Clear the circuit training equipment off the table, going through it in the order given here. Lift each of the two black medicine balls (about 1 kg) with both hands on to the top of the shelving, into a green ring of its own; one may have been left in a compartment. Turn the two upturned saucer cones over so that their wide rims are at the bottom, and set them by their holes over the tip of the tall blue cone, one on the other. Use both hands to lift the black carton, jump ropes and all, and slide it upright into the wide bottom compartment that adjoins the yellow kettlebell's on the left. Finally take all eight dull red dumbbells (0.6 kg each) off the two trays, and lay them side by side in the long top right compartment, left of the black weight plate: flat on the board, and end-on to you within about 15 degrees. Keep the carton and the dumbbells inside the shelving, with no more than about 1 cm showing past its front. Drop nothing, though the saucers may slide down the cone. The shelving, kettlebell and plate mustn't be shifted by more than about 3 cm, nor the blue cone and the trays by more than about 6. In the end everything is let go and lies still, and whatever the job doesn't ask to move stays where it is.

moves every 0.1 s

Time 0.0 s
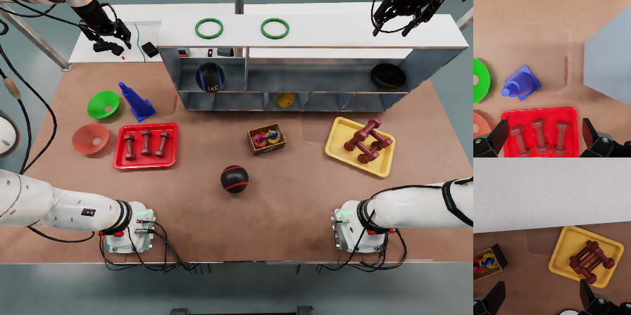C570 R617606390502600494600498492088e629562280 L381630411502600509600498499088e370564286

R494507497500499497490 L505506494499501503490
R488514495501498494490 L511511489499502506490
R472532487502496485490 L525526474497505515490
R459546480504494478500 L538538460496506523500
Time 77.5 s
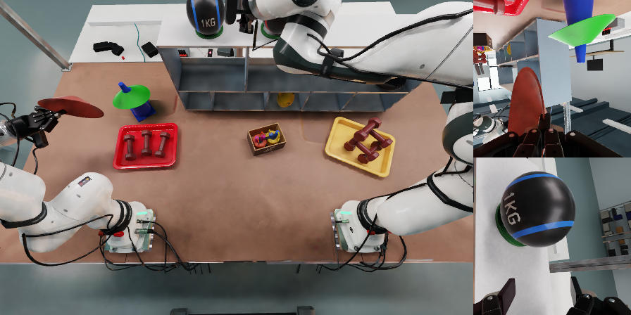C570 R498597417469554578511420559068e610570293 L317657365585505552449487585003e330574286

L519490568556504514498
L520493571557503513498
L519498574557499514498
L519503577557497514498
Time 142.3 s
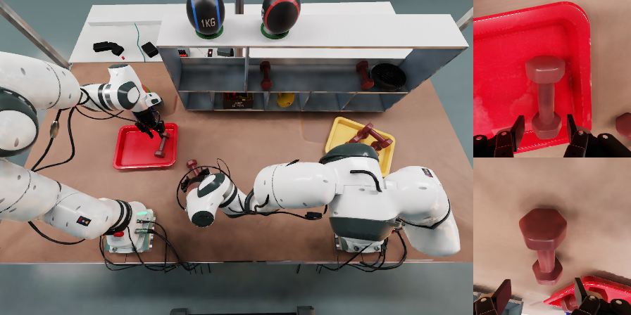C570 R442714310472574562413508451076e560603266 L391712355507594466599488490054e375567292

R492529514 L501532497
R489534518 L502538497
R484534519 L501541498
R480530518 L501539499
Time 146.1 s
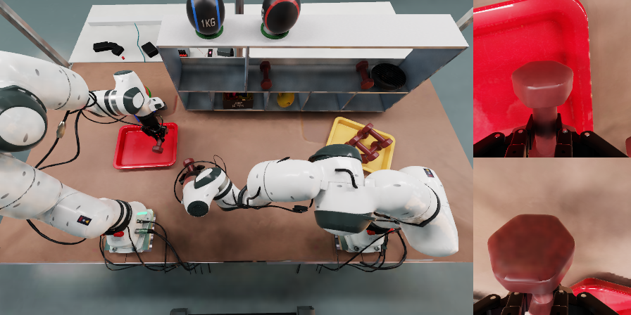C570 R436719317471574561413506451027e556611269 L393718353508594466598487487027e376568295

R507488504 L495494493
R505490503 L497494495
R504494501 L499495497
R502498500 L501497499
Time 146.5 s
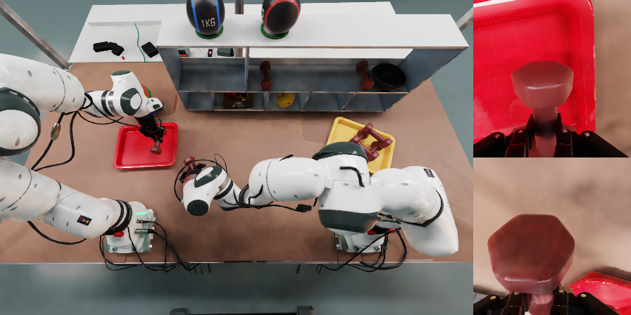C570 R438716318472574562413508452027e557609269 L392716352507594466599488489027e375567292

hold
R499503500 L502502502
R498503501 L502503502
R497501501 L501503503
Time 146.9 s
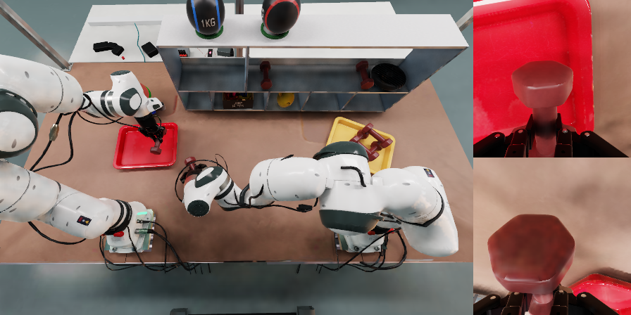C570 R439716318473574561413508452027e558608269 L392715351507594467599488489027e375566291

R496501501 L500503503
R496501501 L499503503
R496501501 L499503502
R496501501 L500503502
R496501501 L500503501
R496501501 L500503501
R505497505 L509503498499499500490
R513493509501501501490 L519502494499498500490
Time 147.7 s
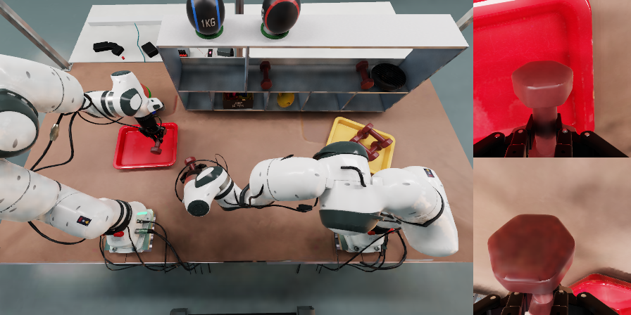C570 R439716318473574562413508452027e558608269 L392716352507594467599488489027e375566291

R535482519501504501490 L543500484499494500490
R557472527500507501490 L566498476500490499490
R578460533500510501490 L585497467500487498490
R592452534499511501490 L594495461500485498490
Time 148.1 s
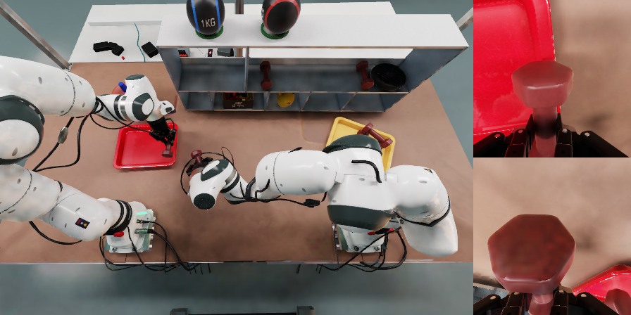C570 R449711328477572565410510458027e563600271 L410717346508594467599490498027e379566290

R599450532498511501490 L594492458500485498490
R603451529497511501490 L592490458500484498490
R602454527497510502490 L589488459501484497490
R601456527497510502490 L588488460501483497490
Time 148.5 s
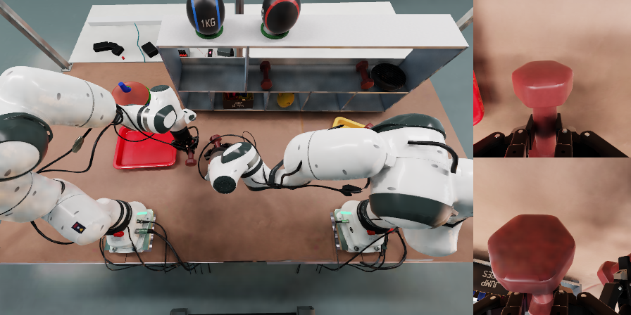C570 R474697340485572568406511468027e577582272 L439716334513594469599490512027e385566287

R595459532497510503490 L580493464500485497490
R590461537497511503490 L573499467500486498490
R584463544497510503490 L552513479499489498490
R579464549498510503490 L536527489499492498490
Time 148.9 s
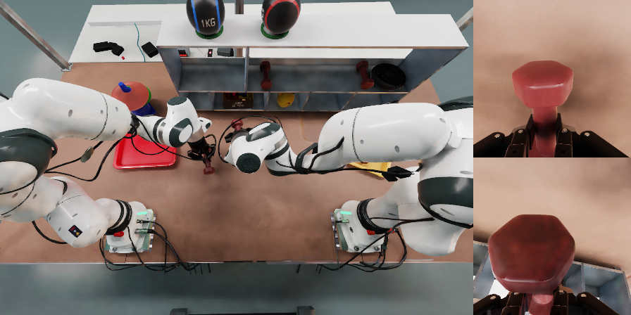C570 R499686355493572569403510480027e592571274 L458716323517595473597490523027e390567285

R575465552498509503490 L520532498498495498490
R572465554498508502490 L512533503498496498490
R570465553498508502490 L510525503498497498490
R569465553498508502490 L511516503498498497490
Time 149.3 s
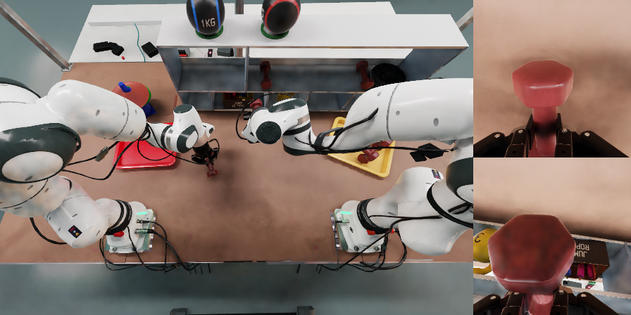C570 R518678372500572570401510489027e602567276 L459725323516595473596491526027e396571290

R567465552498508503490 L511507502498499496490
R566465551497508503490 L511502502499500496490
R560471550497508503490 L510499501499500496535
R553476551497507503490 L510498501499500496535
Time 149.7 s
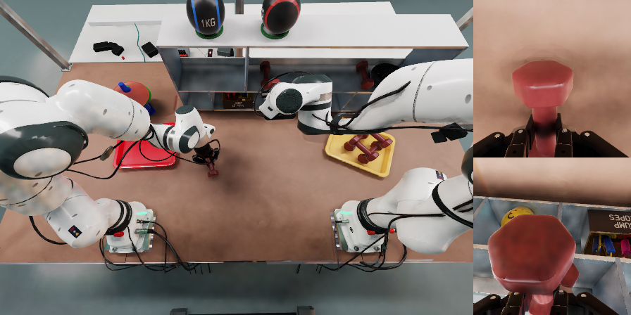C570 R541668394508572569401511500027e611565279 L460728323516595473596492527031e397572292

R534490554497504503490 L509498500499500496535
R517502559498502503490 L508498499499501496528
R502514564499501503490 L505500497499501497516
R493524570e463529545 L503501497498501497505
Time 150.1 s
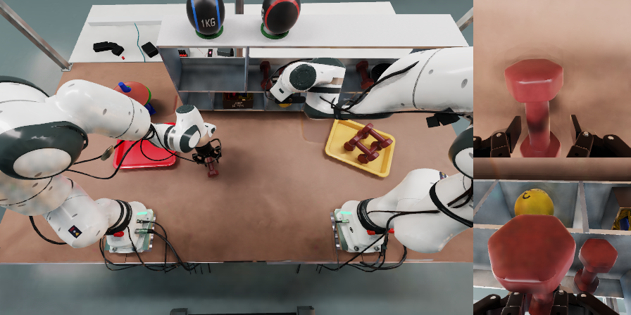C570 R551667409509573568401509504027e610567284 L462727323518595473596490527062e397572292

R489528572e462534549 L502501497499500497500
R488528571
R488523563 L499502500
R488517554 L498503500
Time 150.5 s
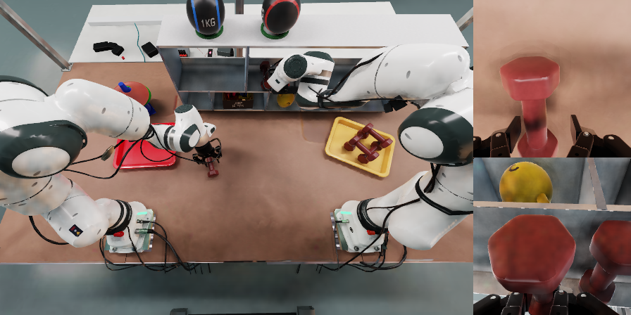C570 R552675428510573567401510504027e601575296 L462727323520594472595488527063e397572293

R488513539 L498503499
R489511528500499503490 L498503498
R490509517500499503490 L499502498
R492508511500499503490
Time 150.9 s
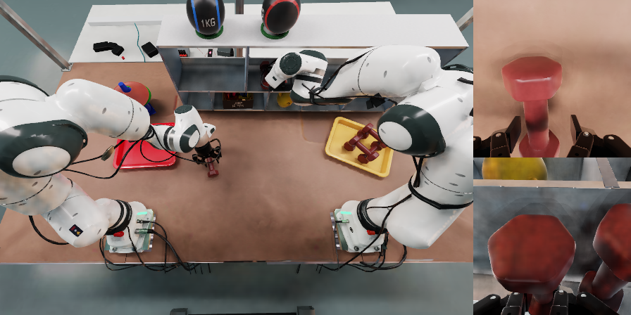C570 R550680435511573567401511504027e597581302 L462727323520594472596488527063e397573293

R493505507500499503490
R494503506500499503490
R495500506500499503514
R495498506500500503512
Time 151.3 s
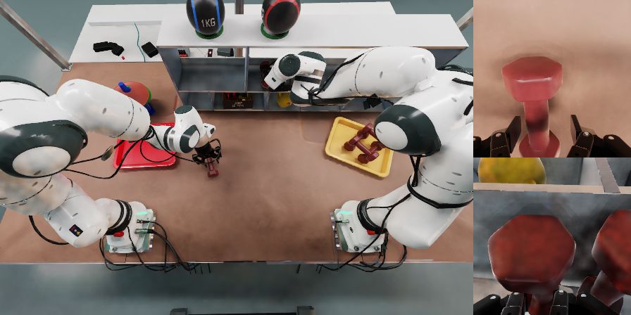C570 R550682435510573567401511503027e597582303 L462727323520594472595488527063e397573293

R495498506500500503512
R496499505500500503508
R498505501
R500509499
